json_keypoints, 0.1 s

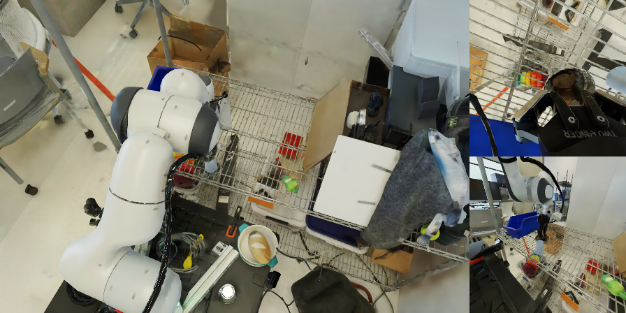R 597 137 -19, -2 2 -100, -88 -48 1, 37. Camera -24 -260 1096, 47 20 -86, 40 -92 0
{"arm": {"points": [599.0, 134.6, 101.3, 621.8, 150.5, -18.8, 572.2, 123.2, -18.5]}}

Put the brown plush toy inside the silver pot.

{"arm": {"points": [596.5, 135.4, 98.7, 604.4, 139.6, -21.4, 586.5, 130.3, -21.2]}}
